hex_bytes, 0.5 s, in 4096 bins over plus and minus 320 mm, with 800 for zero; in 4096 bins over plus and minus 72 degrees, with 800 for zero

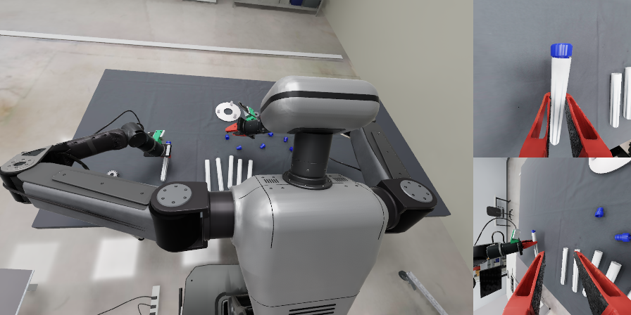R 66 669 524, -71 65 27, 70 69 15, 43. L -206 793 459, 27 93 24, 96 -26 -8, 18. Camera 850, 11 85 51, 99 -13 0

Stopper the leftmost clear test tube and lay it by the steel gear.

8008008008008008008E76B050F72597179F77DFFF
